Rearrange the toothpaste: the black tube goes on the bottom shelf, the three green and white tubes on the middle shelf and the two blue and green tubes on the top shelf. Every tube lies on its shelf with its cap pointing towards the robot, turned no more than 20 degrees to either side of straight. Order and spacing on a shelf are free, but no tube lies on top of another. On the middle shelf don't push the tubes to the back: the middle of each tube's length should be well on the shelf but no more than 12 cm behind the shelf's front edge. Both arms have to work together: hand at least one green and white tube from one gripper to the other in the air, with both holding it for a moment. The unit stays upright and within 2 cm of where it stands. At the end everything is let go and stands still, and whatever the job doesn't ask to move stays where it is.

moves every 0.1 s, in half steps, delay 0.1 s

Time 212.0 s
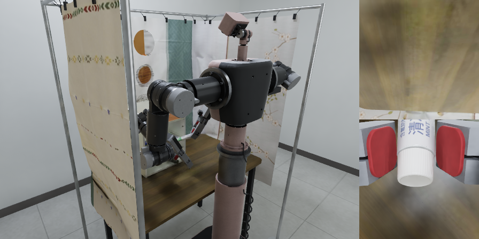C521 R522643561454589498507506600024e601600576 L508677545541584535435500576106e486616459

R461490494500524506500e480476512
R462492496500524506500e482476511
R463494500500526506500e480474512
R465496501500526506500e482474511
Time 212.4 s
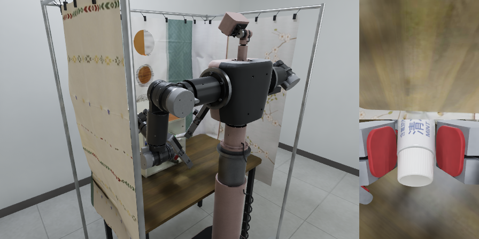C521 R514641560451587506526508596024e597595578 L508677545541584535435500576106e486616459

R466498505500524508500e484476511
R467498509501524510500e487476512
R471498514501524510500e486476510
R471498516503522510500e488476508
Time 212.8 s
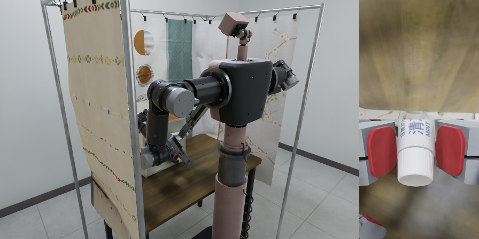C521 R507641561447583516544511589024e594590580 L508677545541584535435500576106e486616459

R472498518503520510500e488478508
R474498518501518512500e489480507
R478498518501518510500e492482508
R481498520503516510500e491482505
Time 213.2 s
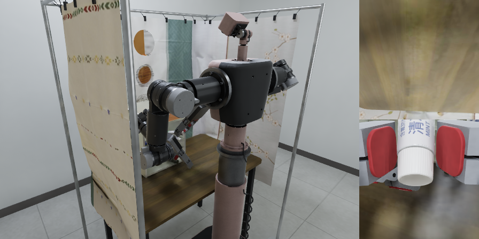C521 R501641565444579525556514582024e592586582 L508677545541584535435500576106e486616459

R482496517503512510500e493486504
R487496514502508506500e495490504
R490498509501506504500e496492501
R493498506e498494501
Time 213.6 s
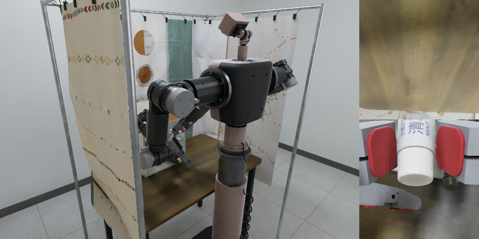C521 R498640568442576530562517577024e591583583 L508677545541584535435500576106e486616459

Re501498502
hold
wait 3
R493510504 L498498499500498500500
R487520506 L495496497498494501500
